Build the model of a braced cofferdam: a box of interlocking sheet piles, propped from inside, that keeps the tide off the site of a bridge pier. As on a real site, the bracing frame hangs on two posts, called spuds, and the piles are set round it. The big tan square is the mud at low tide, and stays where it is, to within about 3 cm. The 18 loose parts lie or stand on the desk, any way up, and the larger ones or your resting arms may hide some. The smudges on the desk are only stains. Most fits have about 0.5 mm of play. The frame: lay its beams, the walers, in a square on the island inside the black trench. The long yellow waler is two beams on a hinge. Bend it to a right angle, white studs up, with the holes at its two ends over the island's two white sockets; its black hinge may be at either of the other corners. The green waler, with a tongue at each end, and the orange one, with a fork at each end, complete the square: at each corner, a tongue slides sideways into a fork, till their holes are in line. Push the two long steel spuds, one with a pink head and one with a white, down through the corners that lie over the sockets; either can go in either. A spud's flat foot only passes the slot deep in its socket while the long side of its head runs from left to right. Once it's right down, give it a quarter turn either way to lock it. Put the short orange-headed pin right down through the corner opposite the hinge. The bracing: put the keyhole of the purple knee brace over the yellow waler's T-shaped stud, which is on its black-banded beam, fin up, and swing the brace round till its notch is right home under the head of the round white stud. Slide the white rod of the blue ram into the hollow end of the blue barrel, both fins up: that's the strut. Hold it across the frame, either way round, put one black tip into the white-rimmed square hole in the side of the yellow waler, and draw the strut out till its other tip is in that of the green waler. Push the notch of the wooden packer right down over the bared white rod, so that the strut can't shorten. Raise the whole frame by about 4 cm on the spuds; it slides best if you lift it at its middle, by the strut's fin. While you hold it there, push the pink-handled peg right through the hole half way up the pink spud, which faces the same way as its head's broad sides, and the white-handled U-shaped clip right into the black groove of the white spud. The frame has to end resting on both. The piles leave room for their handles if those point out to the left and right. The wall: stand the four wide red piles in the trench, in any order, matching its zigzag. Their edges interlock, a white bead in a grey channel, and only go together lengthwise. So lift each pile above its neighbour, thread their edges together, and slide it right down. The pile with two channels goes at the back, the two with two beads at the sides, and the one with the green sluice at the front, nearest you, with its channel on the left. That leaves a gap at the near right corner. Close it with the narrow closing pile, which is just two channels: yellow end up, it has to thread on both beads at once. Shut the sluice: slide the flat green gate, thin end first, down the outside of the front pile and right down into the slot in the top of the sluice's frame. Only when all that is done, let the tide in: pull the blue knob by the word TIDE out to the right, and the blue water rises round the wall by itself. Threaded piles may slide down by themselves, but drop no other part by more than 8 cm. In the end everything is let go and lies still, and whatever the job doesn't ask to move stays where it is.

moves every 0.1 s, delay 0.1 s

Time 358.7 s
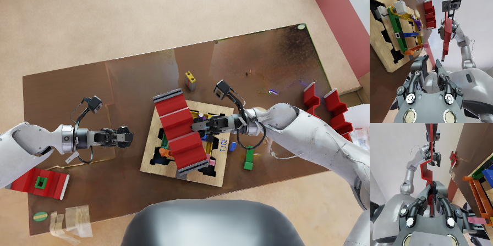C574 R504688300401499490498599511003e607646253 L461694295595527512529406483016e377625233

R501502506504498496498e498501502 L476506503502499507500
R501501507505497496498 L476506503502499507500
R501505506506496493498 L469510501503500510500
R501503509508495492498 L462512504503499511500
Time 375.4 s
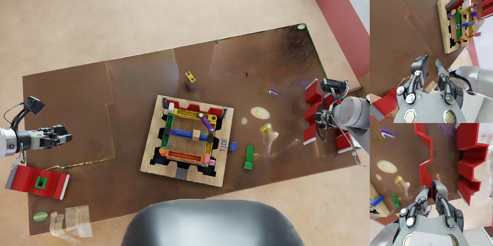C574 R616727318500597523598504481003e624626236 L411709300566569529574447458016e371625214

R476482502498504509498 L520498502510506497500
R469485499496505513498 L523497503512507496500
R473488500496504511498 L520499502509506497500
R473489501496504510498 L521498502509507497500
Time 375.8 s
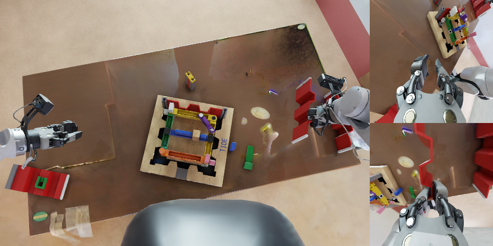C574 R605721317487597518595518474003e624625236 L419707302572561534567452443016e371625215

R468489499495506512498 L523497503512508497500
R472490500496504510498 L520498502510506497500
R473490500496504510498 L520498502509506497500
R468489499495506512498 L523497504512508496500
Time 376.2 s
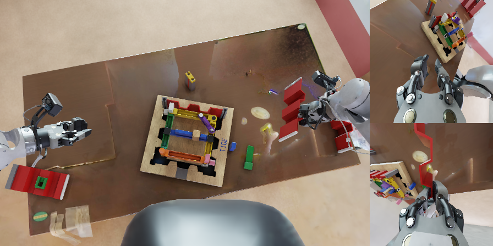C574 R594716317473595513589530466003e623625238 L426706305577552537560460431016e372625219

R472491499496504510498 L521497503510507497500
R473491498496504510498 L519498503509506497500
R468490498495505512498 L522496505512507497500
R472491499496504510498 L519498504510506498500
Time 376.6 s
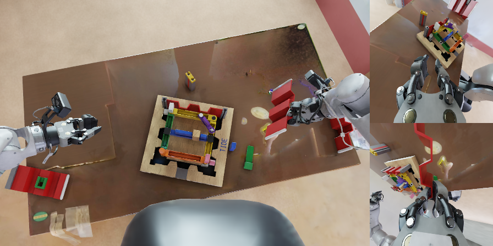C574 R582712316459591509581541457003e622626239 L435704307583543537551470420016e373626224

R472491498496504510498 L518498504510506497500
R468489498495505512498 L521497505512507496500
R471491498496504511498 L519498504510506497500
R471491498496504511498 L519498504510506498500
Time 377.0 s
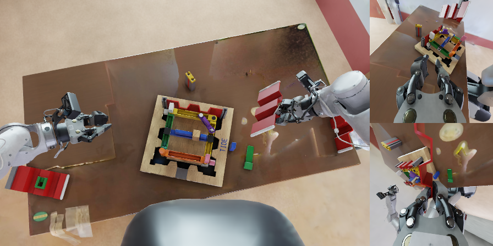C574 R571708315447584507571549450003e622627240 L442702309587534536543481412016e375627229

R467490497495505512498 L521497506512507497500
R472491498496504510498 L519497505510506497500
R471491497496504510498 L519498504510506497500
R467489498495505512498 L521497505513507497500
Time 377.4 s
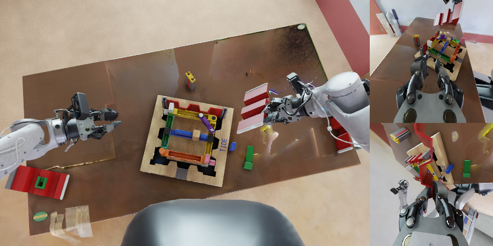C574 R559704315434575506558556441003e621629241 L451700311592524532534495406016e378629237

R471491497496503511498 L519497504510506497500
R472492497496504510498 L519497505510506497500
R467490497495505512498 L521497506513507497500
R471491496496504511498 L519498505510506497500
